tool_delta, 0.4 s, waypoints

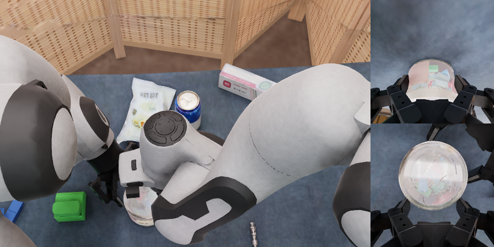R -47 945 316, -4 100 -1, -11 0 99, 74. L -121 971 337, 43 83 -35, 63 0 78, 74. Camera 1017, 0 88 47, 100 0 0

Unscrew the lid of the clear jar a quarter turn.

R497510498501501481505 L507501494500500500505
